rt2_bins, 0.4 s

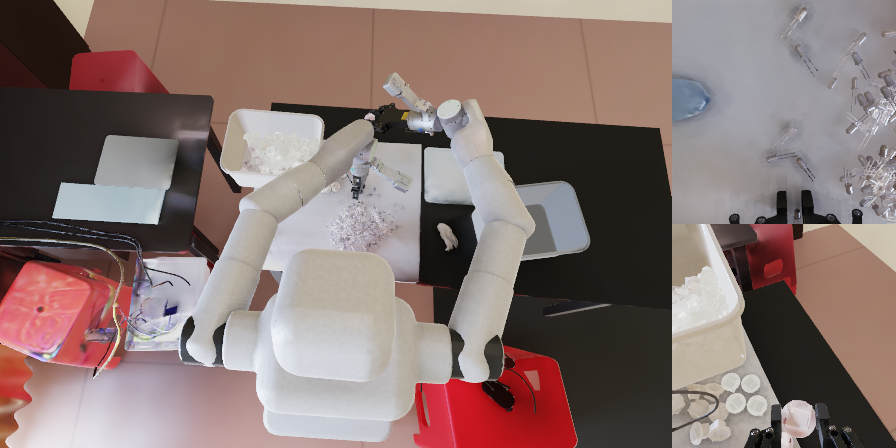R 644 -77 159, 34 75 -57, 91 -41 0, 28. L 487 -58 9, -3 -10 -99, -94 33 0, 12. Camera -20 12 1219, 30 0 -95, 5 -100 2

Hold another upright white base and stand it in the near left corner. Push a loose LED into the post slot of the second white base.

0 128 128 128 128 128 128 210 128 128 129 127 127 130 255
